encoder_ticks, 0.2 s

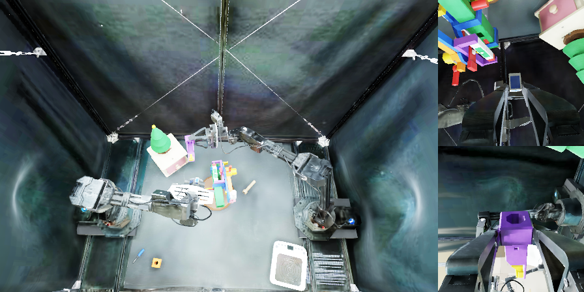R joints -38 24 -10 -76 -48 161, 251 118 343, -14 99 0, 0 0 -100, 35. L joints -10 3 -11 39 98 93, 77 87 337, 63 -8 -77, 15 99 1, 13. Camera -217 19 1256, 44 -1 -90, 1 -100 2
1612,2318,1932,1182,1507,3879,35,1929,2079,1928,2496,3159,3110,13

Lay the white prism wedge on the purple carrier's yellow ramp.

1612,2318,1932,1182,1507,3879,0,1975,2093,1891,2524,3184,3113,0
